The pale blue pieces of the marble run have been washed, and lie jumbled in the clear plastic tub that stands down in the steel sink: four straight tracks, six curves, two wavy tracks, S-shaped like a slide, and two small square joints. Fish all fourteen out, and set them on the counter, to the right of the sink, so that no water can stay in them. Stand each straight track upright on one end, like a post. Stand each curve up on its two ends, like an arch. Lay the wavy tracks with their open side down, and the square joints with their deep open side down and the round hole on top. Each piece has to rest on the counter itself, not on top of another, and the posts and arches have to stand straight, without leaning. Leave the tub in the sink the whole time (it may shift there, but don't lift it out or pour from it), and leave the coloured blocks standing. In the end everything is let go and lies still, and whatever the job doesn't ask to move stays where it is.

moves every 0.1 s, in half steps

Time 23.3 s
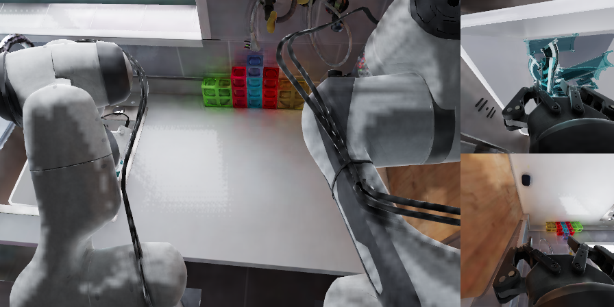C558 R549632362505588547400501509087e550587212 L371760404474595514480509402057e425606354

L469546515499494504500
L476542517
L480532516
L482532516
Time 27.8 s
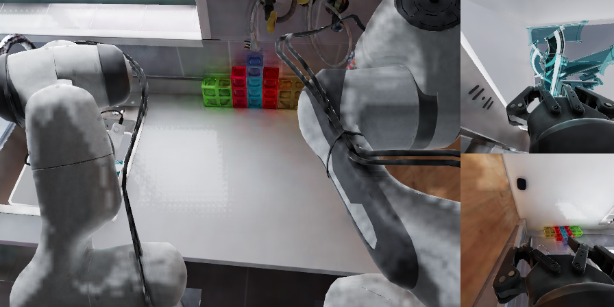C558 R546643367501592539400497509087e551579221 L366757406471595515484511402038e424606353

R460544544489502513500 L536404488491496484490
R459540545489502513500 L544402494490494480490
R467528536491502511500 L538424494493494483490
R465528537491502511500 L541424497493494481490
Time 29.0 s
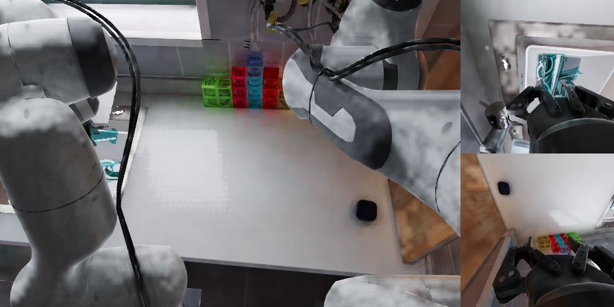C558 R537660378489596524402486512087e553565248 L383725408495600506497506400038e430580334

R465542545490502515500 L570442522499490465490
R465538545490502515500 L567450523499492465490
R462548550488502518500 L569448531500492463490
R459556555485500521500 L574448533501494460490
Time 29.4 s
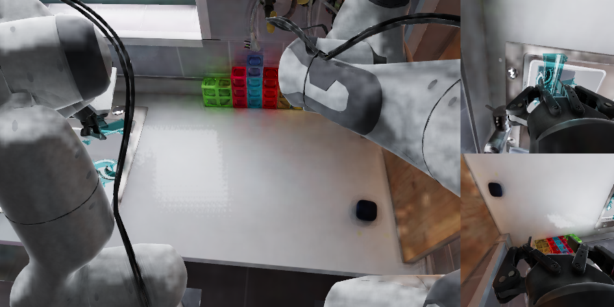C558 R533667382484597519403481515087e553562259 L393718409510599504504504400038e430576329

R460556557486500523500 L583452537504494455490
R462556556486500523500 L587452538505496453490
R465548553489500520500 L590456539505496451490
R468540548491500519500 L590458541506496448490
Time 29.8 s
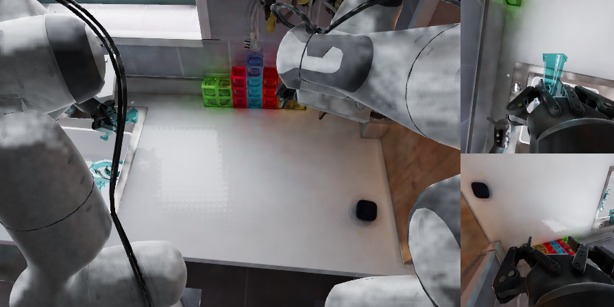C558 R528675387475596511405473518087e554561273 L406713411530595505510502401038e429575327

R472530541493500519500 L591462543506496448490
R475524536495500518500 L592466545508498448490
R477516529496502522500 L592470547508498448490
R478512525495502528500 L593474549510498445490
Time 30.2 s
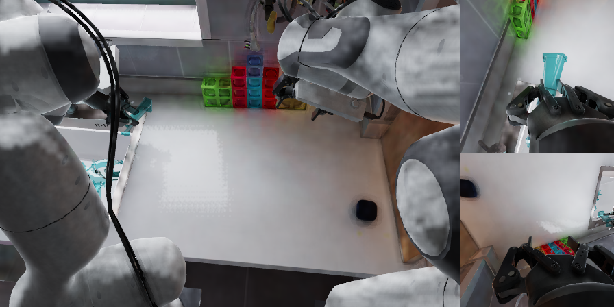C558 R525680391467594509408466520087e554562281 L420708414551586508515500401038e427576327

R479508520496504537500 L591478551510498445490
R482506516493506541500 L590482554510498445490
R482506509492504540500 L590482554510498445490
R481506507492500538500 L590482556511498443490
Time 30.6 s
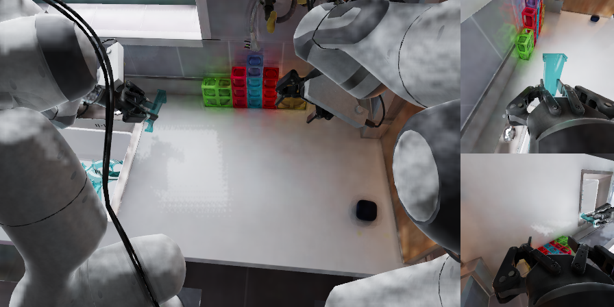C558 R523682392451587508417451525087e555562286 L434706416570570510518496402038e425578330

R483502507495498526500 L586480555511500443490
R488498508497498518500 L584478555513500444490
R492494508498498509500 L571478553515500448490
R491490507500498506500 L564478551515500450490
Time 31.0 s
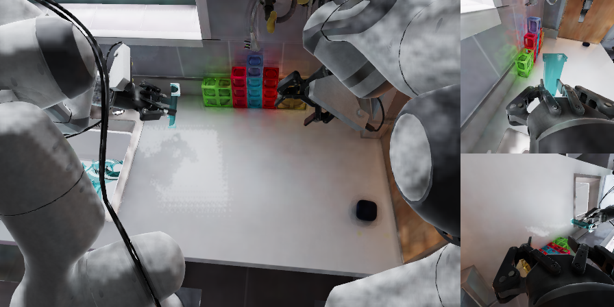C558 R522683392445583506420446526087e555563289 L448703419585552511518492402038e422582334

R493490506500498506500 L550476544519500451490
R493490504500498506500 L540474539524502452490
R495492504 L524486535526502459490
R499496504 L513498532524500468490
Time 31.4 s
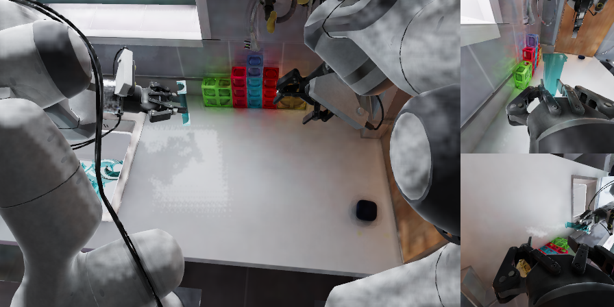C558 R522682393443582506421444525087e555563290 L454702419593535512516493402038e418587338

L503504534521500478490
L500506535518498483490
L498504538515498487490
L498504536516498489490
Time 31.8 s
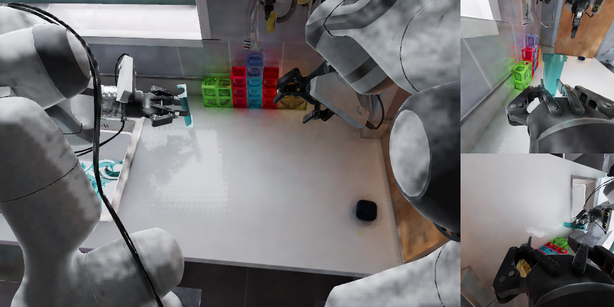C558 R522682393443582505421443525087e556563290 L455705419594531513515494401038e416590340

L498504536514498490490
L495506535514498490490
L496502537514498490490
L496498537514498490490
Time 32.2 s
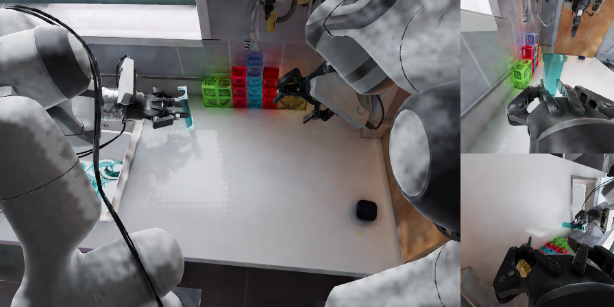C558 R522682393443582505421443525087e556563290 L455707419594530513515494401038e416592341

L495494535514498490490
L495490535514498492490
L497488534514498492490
L497488532514498492490
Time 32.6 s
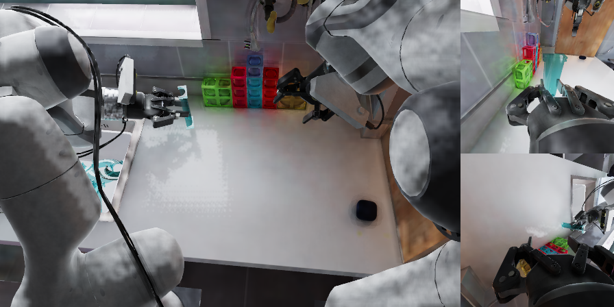C558 R522682393443582505421443525087e556563290 L455707421595529514515496401038e415593342

L497492528512498492490
L497496518509498493490
L498500509505500495490
hold
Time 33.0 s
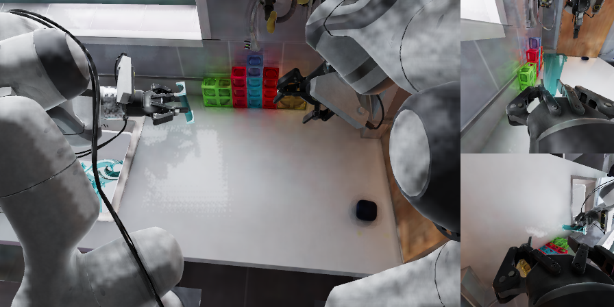C558 R522682393443582505421443525087e556563290 L455706423596525516516500401038e414595343

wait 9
L501506498497500503490
L504516499497500505490
L506522498498500507490
L508530498496500507490
